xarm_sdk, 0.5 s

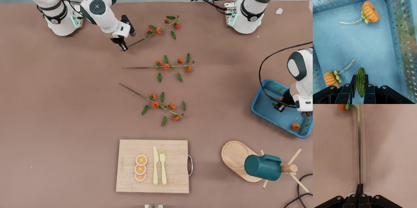R 149 -163 17, -10 17 -98, 88 48 -1, 1. L 512 615 39, 1 -1 -100, 71 -70 1, 18. Camera 862 41 1059, -34 -2 -94, 0 100 -2
right.set_servo_cartesian([148.8, -163.0, 16.6, -179.7, -11.3, 118.5])
right.set_gripper_position(12)
left.set_servo_cartesian([512.0, 615.3, 38.9, 179.2, -0.2, 45.6])
left.set_gripper_position(171)

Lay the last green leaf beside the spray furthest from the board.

right.set_servo_cartesian([148.8, -163.0, 16.5, -179.6, -11.3, 118.5])
right.set_gripper_position(0)
left.set_servo_cartesian([504.8, 615.8, 108.6, 180.2, -0.3, 45.4])
left.set_gripper_position(0)
